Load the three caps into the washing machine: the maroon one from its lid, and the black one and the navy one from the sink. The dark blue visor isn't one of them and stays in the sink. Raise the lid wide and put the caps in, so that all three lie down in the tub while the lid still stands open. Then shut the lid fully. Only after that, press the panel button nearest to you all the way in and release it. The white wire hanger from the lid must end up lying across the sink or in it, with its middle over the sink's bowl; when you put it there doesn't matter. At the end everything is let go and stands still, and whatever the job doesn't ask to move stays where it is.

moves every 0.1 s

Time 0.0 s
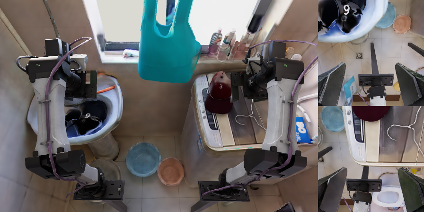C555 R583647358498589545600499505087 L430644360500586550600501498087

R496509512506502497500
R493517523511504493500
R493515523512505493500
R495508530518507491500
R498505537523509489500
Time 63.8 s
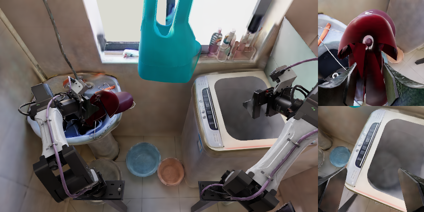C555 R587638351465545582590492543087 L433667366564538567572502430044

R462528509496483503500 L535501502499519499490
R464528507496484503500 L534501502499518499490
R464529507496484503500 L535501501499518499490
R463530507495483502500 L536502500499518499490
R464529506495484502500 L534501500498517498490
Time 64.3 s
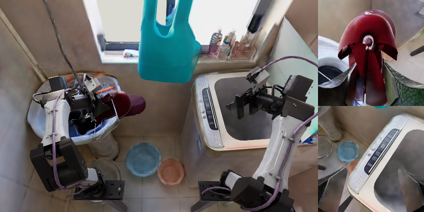C555 R575645356448547572578492561087 L444669368575540552556503417044

R465530506494484502500 L534502500498518498490
R466534508493483503500 L535502499498518498490
R468534508492484503500 L534502498498517498490
R467535508492483502500 L539502497498518498490
R466534507493483502500 L542503498497518498490
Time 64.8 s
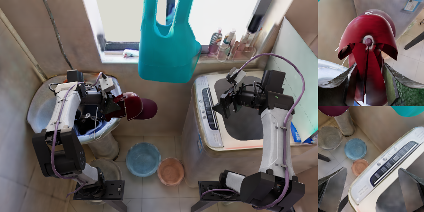C555 R561654361433549556560493579087 L458671371585542532534503406044

R468532505493483502500 L541503498497516498490
R469532504493484502500 L542505497497515498490
R468531503493483502500 L542505497498514498490
R466530502493482502500 L545505500498514498490
R465529501493481502500 L546505503499514498490
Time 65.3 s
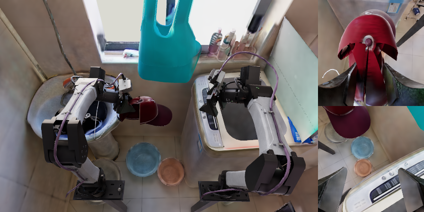C555 R551662366425552540544494590087 L474674370590542514515501401044

R465525501494481502500 L545505504499514498490
R467518501496482503500 L542505503499512498490
R475510498498486504500 L530503503498509498490
R478507496497488504500 L526502502498507498490
R479506494496489505500 L523501502498506498490
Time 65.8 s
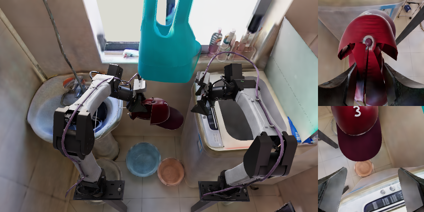C555 R541669371420555525525494596087 L488677372591542499499501400044

R478506494495488505500 L524501500498507499490
R481507492494489505500 L522502500498506499490
R484507490494491505500 L518502500498505499490
R485506487493492505500 L514502500497504499490
R486506485492492505500 L513502500497504499490
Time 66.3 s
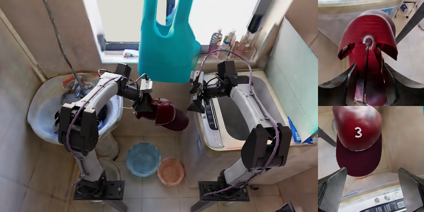C555 R537670373418554519517491598087 L494677372591542494492502400044

R486506486491493505500 L513502500497504499490
R487507486490493505500 L513502498497504499490
R487507484490493505500 L513502497497504499490
R489506483490494505500 L510501497497503499490
R491505481489495505500 L507501497497502499490
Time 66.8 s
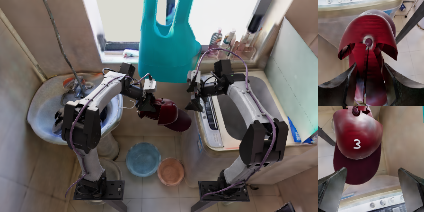C555 R534671375417554517512488599087 L498678373590542491489502401044

R492505481489496505500 L505501498497502499490
R493505480489497505500 L504500498497502499490
R493506480488497505500 L504500498497502499490
R493506480488497505500 L504501498497502499490
R494506481489497504500 L504501496497501499490
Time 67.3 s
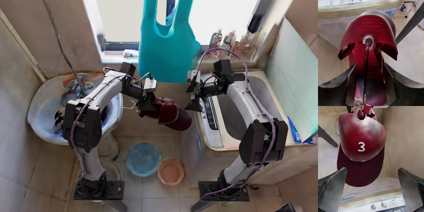C555 R533671374416552514511491599087 L499678374590541490489502401044

R496506484490498502500 L503501495497501499490
R498505488493499501500 L501500496
R500504492495500500500 L500500497
R500503496 L499501498
R501503498
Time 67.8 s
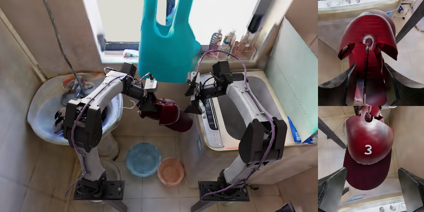C555 R532671371415552509509498600087 L499678373591540489487500401044

R501503499
R501502500
R501502500
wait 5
R488508499501502502500
R477515498500504503500
R477510500502504503500
